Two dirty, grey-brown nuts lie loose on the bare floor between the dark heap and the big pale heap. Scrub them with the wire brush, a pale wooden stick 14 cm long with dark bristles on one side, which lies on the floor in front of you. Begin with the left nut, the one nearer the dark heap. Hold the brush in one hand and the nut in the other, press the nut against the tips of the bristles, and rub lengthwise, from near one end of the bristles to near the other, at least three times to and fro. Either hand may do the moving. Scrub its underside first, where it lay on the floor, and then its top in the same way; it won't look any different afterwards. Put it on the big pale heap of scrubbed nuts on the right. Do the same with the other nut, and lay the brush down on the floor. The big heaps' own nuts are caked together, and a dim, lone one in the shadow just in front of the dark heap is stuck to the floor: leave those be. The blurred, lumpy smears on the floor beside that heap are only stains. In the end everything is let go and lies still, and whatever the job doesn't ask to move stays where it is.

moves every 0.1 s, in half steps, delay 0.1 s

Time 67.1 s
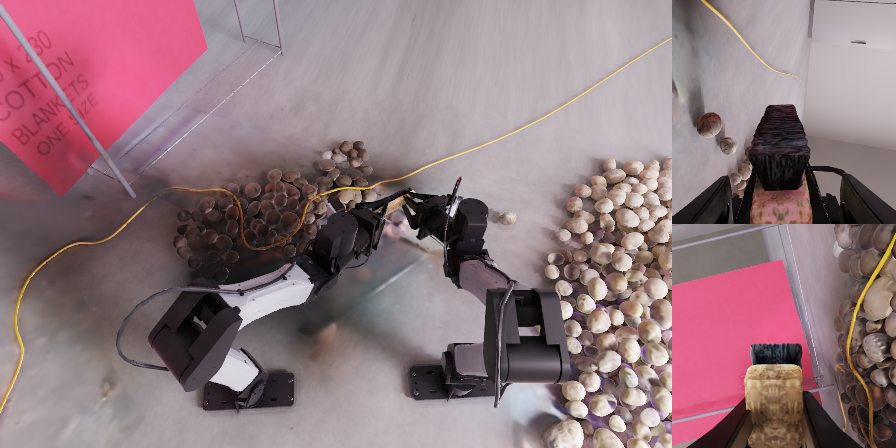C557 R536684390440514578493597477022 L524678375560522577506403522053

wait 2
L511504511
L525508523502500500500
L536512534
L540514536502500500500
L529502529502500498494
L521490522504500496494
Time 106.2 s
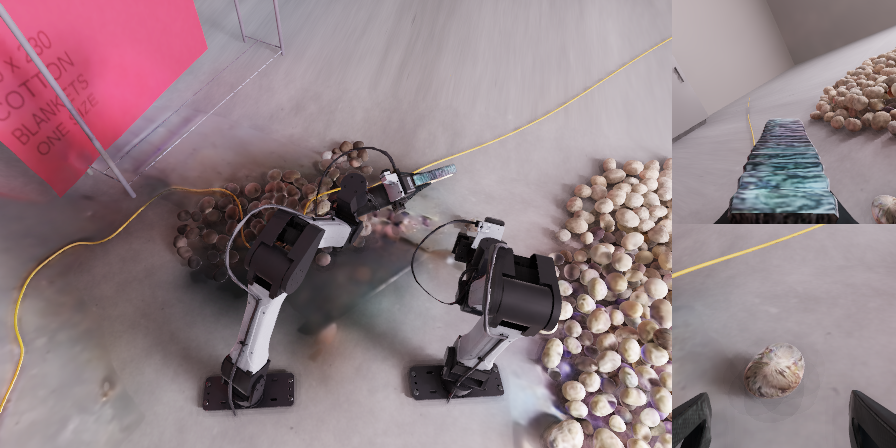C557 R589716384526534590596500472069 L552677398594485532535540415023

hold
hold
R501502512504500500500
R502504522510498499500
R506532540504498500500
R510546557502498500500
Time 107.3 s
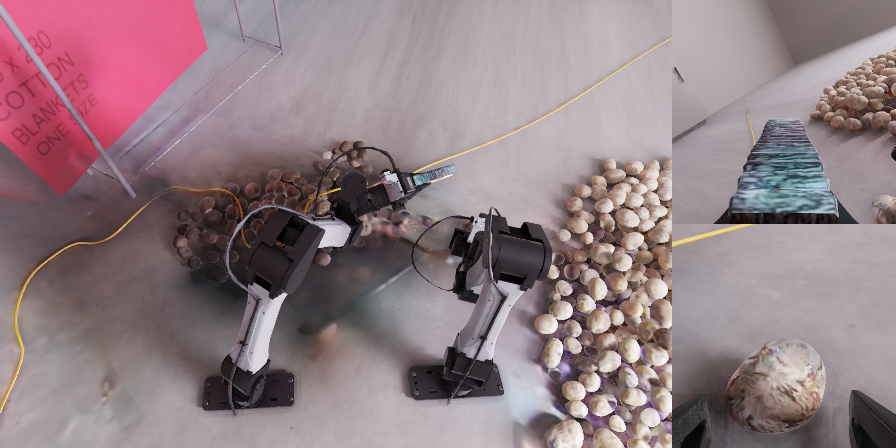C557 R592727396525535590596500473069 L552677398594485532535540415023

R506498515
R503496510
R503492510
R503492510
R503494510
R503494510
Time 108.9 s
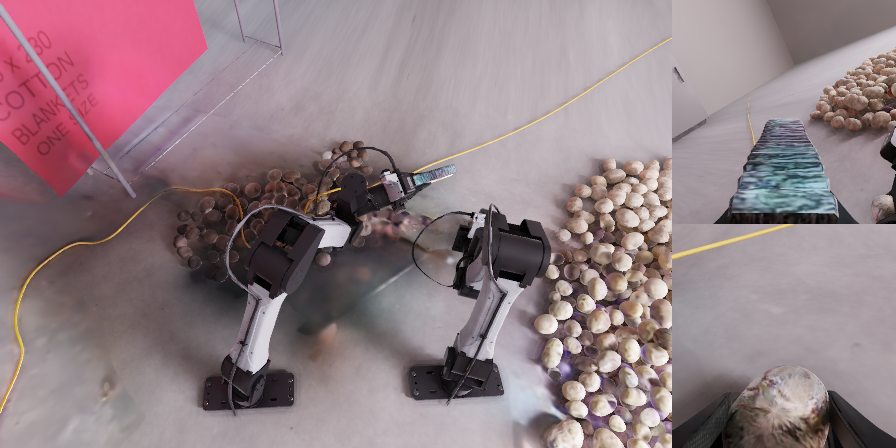C557 R592726398525534591596500473045 L552677398594485532535540415023

R493506489486498504490
R485512477473496509490
R472456481477486511490
R458400488489476509490
R447348496507462509490
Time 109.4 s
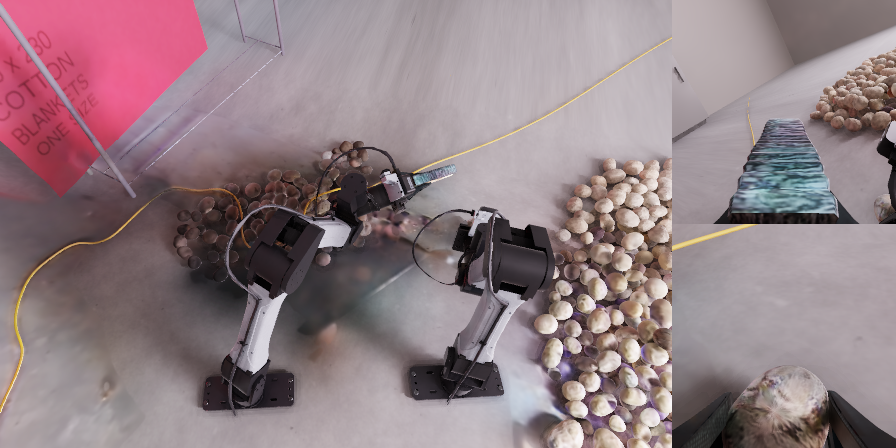C557 R590722397522540589597501476045 L552677398594485532535540415023

R441330498517450510490
R433334491521438512490
R428338484523430512490
R417342477529422511490
R409340474535416508490
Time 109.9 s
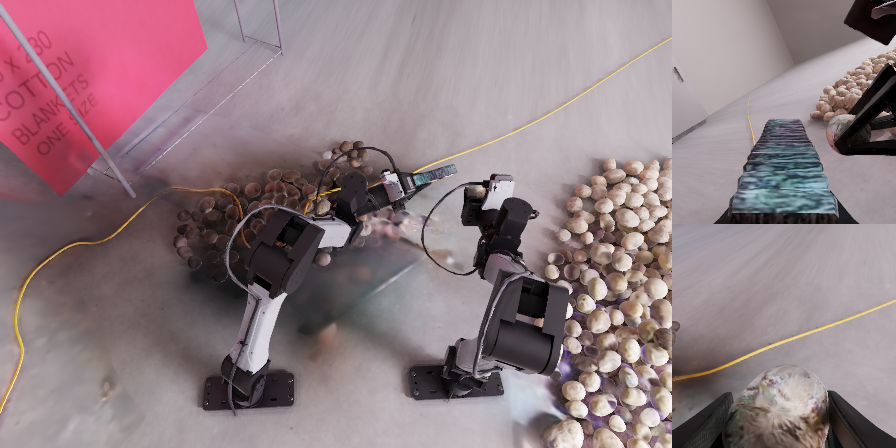C557 R581685399491522597599509507045 L552677398594485532535540415023

R407362474535418506490
R409378474535422504490
R407420476528436503490
R412458484521450504490
R424490484510466503490
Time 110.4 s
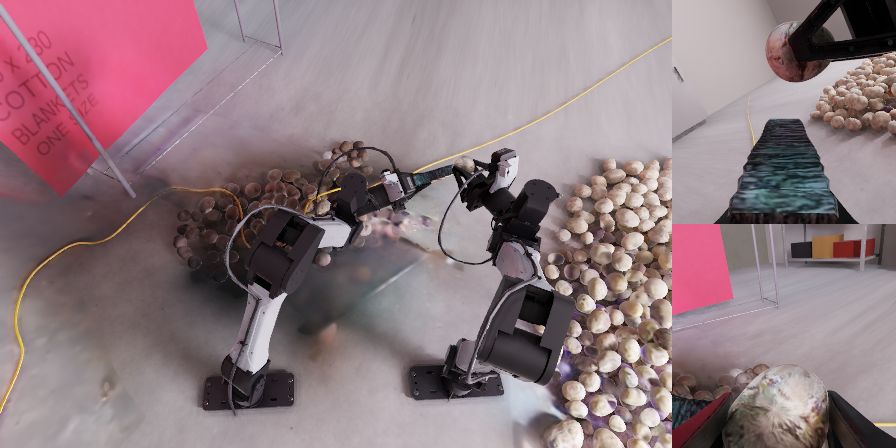C557 R567664397450501586586507550045 L552677398594485532535540415023

R432502481506478501490
R460502482504488500490
R480504486
R493496489
R495496490
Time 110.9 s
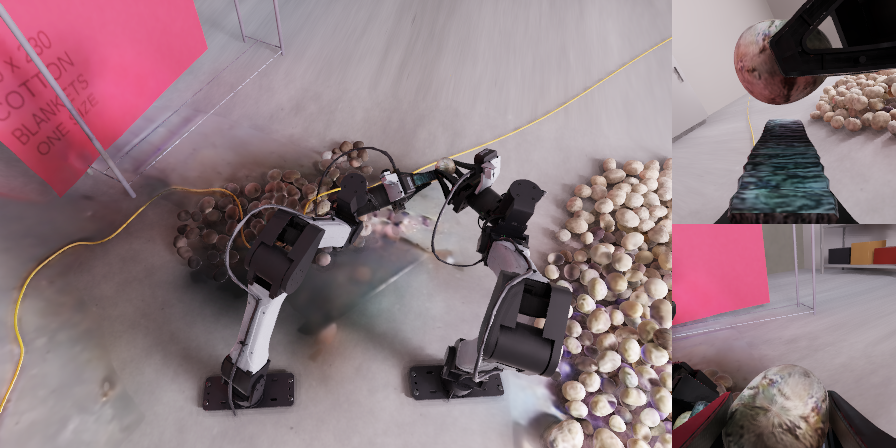C557 R557664396439498579579507561045 L552677398594485532535540415023

R495498490
R495498490
R495498490
R497494492
R498494496
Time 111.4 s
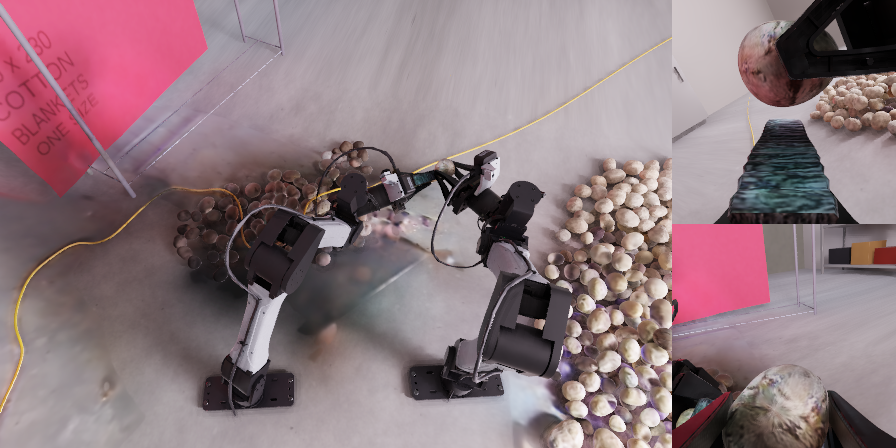C557 R557664395439498579579506561045 L552677398594485532535540415023

R500496498
hold
hold
R480500498504504502490 L504500502
R459500496510508503490 L506502503
R430522490508498503490 L508500503
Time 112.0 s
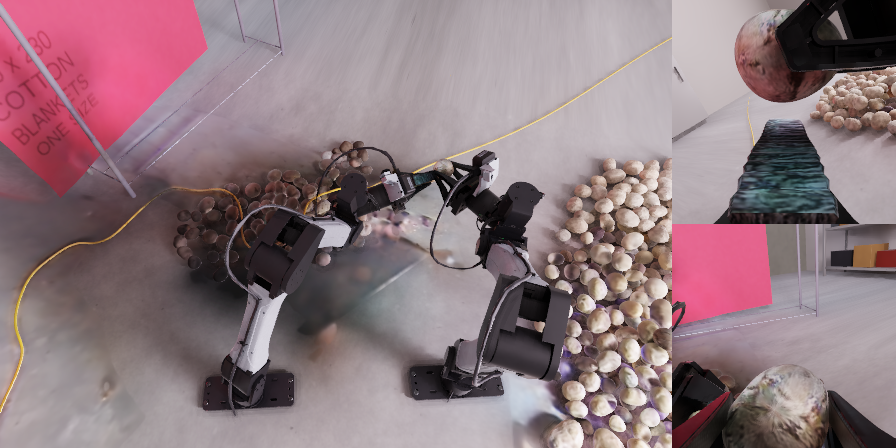C557 R554664394438497578578506562045 L552677398594486532535540415023

R420536487506490501490 L508498503
R487542513502494500490 L504498502
R551552539496500500490 L500492498
R603554559490506501490 L493486493
R632550570488514503490 L489472489509502493490
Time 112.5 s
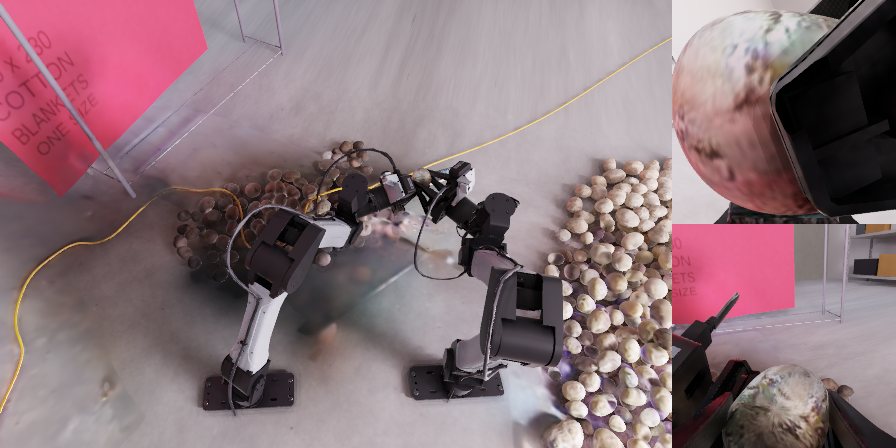C557 R546670394432494573573503568045 L552681399594490533534536413023

R620538563488518503490 L489456489513502491490
R592524550492518503490 L491450489515502490490
R516510518494512503490 L497448492515502490490
R459502492494510503490 L504452496513500491490
R418494471496506502490 L508452499513500491490
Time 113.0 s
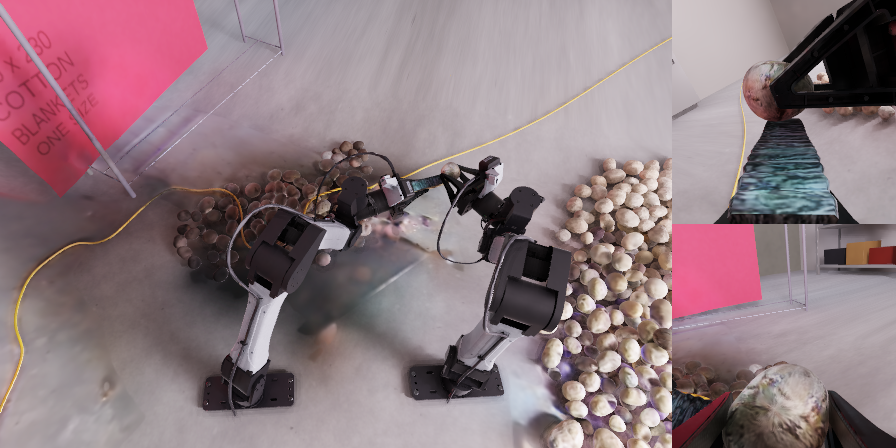C557 R563675402441496580580507559045 L552683398594491533534536413023

R388488454496498500490 L512452501513502491490
R398490455498488500490 L512450501515502490490
R423496462500486500490 L514452498515502490490
R504516500496494498490 L508460495511502493490
R566530531492502499490 L503466492511502493490
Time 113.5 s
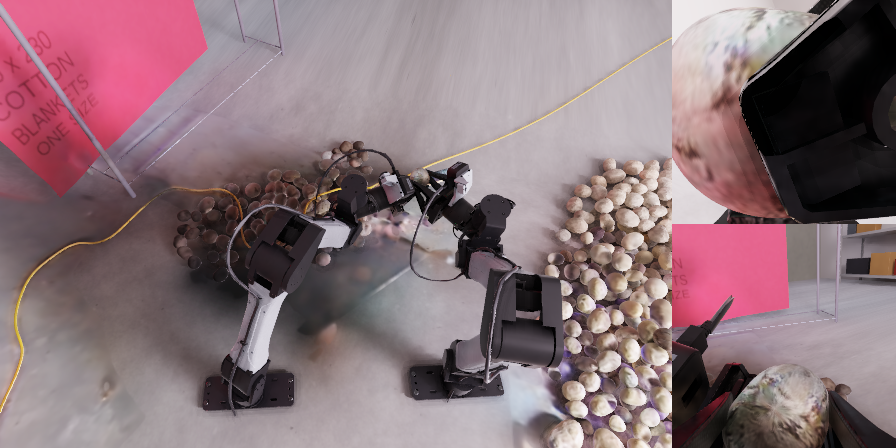C557 R543669393434493575575504566045 L552681399594490534535537414023

R606538553490506499490 L497466488509502493490
R630542566490510501490 L493462487511502493490
R613538560490514501490 L491460487511502493490
R588528549492516501490 L491454489513502493490
R514508517494512501490 L497450492513502491490
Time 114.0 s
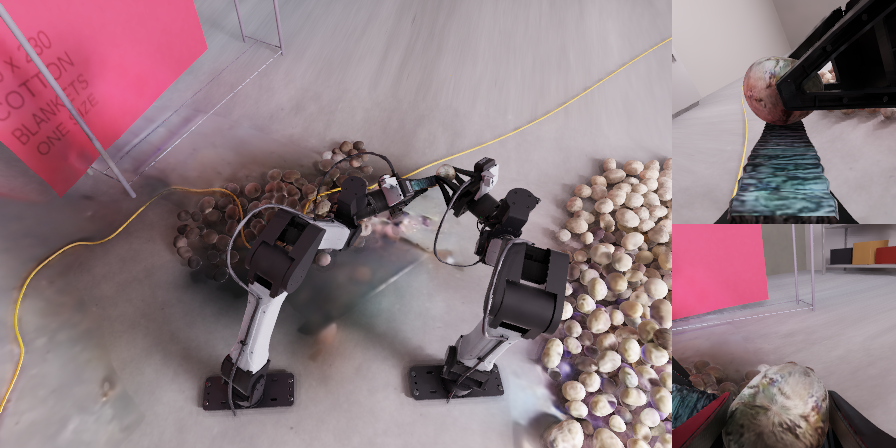C557 R562675401439496579579507561045 L551683398594491533534536413023

R459498492496508500490 L505450493513502491490
R416490469496504500490 L510452497513502491490
R388486454498498500490 L512452501513502491490
R400488455500490500490 L514450500513502491490
R423496462500486498490 L516452498513502491490
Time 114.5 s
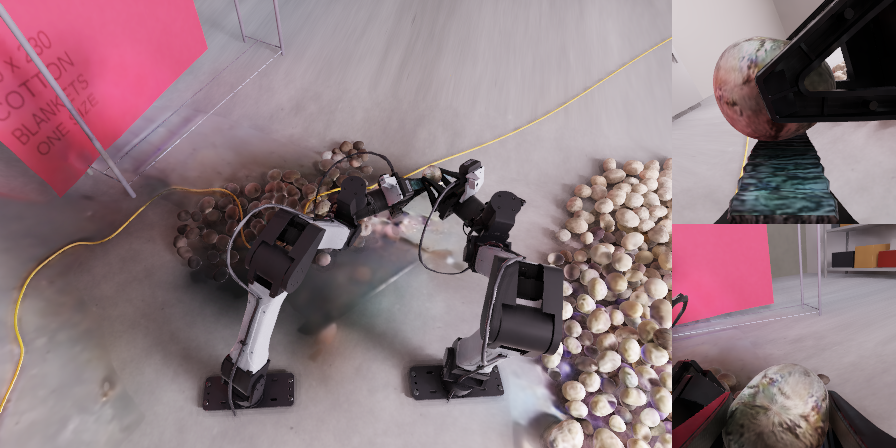C557 R548671396437494578577506563045 L551682399594491534535536414023

R504516502496494498490 L510460495511502493490
R566530531494502499490 L503464492511502493490
R608538552492508499490 L497464490509502493490
R632540566490512499490 L491462489511502493490
R613536560490514501490 L489458487511502493490
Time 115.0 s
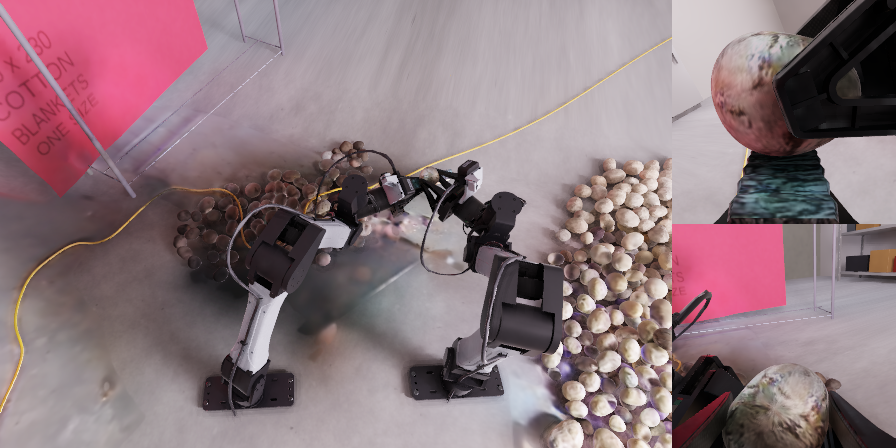C557 R552672397435494576576505565045 L552682399594491534535536413023

R590528550492516501490 L489454489513502491490
R514512517494512501490 L497452492513502491490
R457500491496508500490 L504452496513502491490
R412492467498502500490 L510452497511502491490
R386488454498496498490 L514452500513502491490
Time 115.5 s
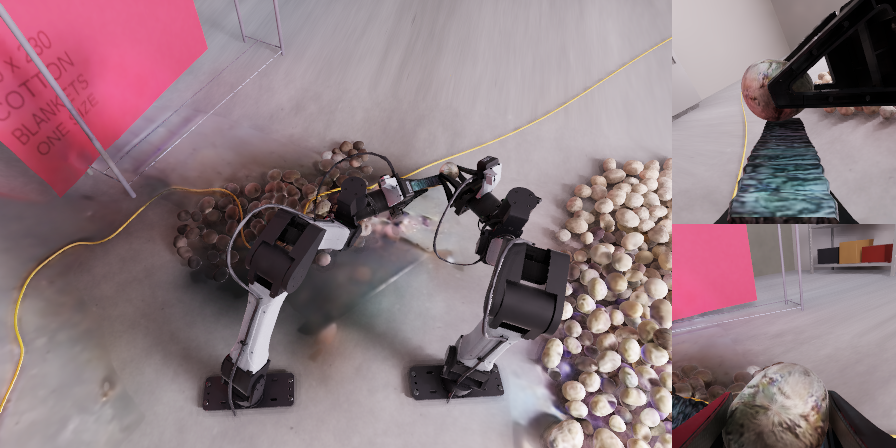C557 R560674401442496581581508559045 L551683398594491533534536413023

R401490457500490498490 L512450501513502491490
R426492464502488498490 L514452500513502491490
R502516498496494498490 L508460495511502493490
R566530529494502499490 L501464492509502493490
R608538552492506499490 L497466488509502493490
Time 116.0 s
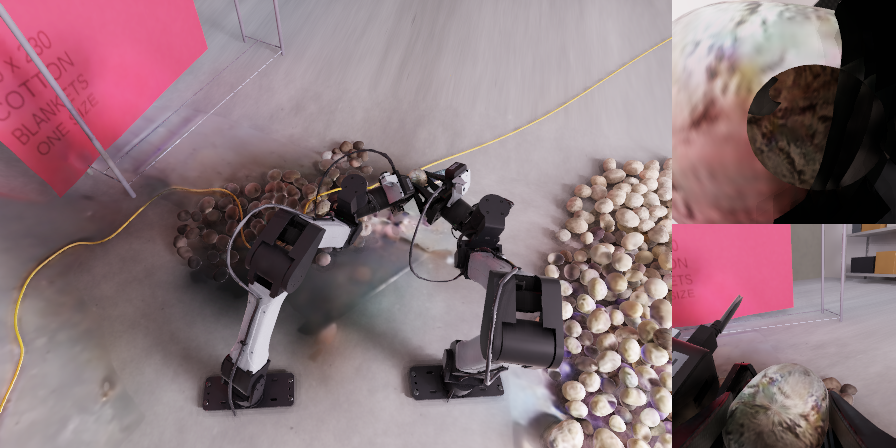C557 R543669392433493574574505567045 L552681399594490533535537414023

R630540566490510499490 L493462487511502493490
R607546555484508504490 L491456487513502491490
R575546538479502506490 L491452489513502491490
R541486510490500503490 L493450489513502491490
R530430495502502498490 L497448490513502491490
